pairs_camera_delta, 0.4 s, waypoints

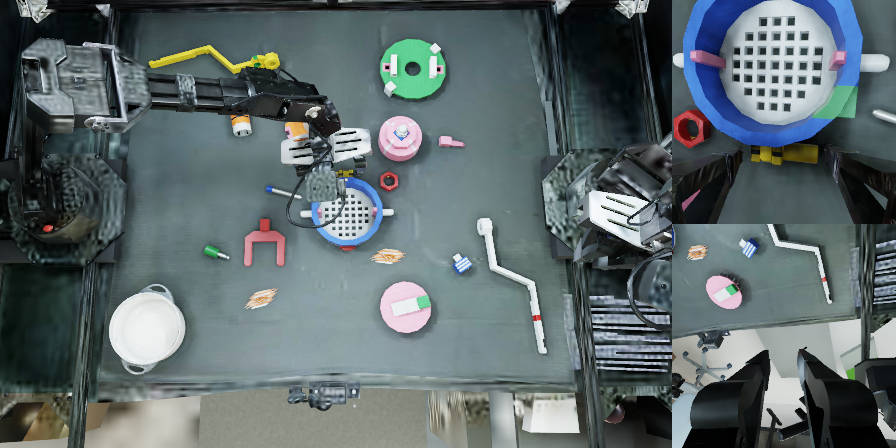R 331 45 731, -27 48 83, 94 32 11, 21. L 3 -93 1017, 19 42 89, -98 11 16, 66. Camera 990, 0 -24 -97

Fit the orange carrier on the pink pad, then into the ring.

R: position x=-2 y=+7 z=+7 rotation rx=+1.4 ry=+1.6 rz=-0.8 grip=-1 | L: position x=-8 y=-28 z=-49 rotation rx=+3.8 ry=-4.0 rz=+0.0 grip=+1
